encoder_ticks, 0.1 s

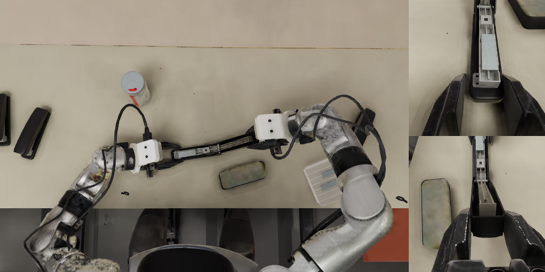R joints -93 -67 115 22 66 -25 65, 276 -127 86, -14 68 -72, 98 18 -2, 26. L joints -22 44 -31 5 -25 1 -50, 244 36 8, 17 -89 -43, -98 -19 1, 29. Camera 153 -2 855, 16 -3 -99, 3 -100 3
990,1284,3357,2302,2803,1759,2792,26,1802,2548,1690,2102,1763,2062,1473,29

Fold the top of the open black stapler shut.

921,1273,3304,2136,2786,1900,2718,22,1803,2549,1690,2102,1763,2062,1473,0
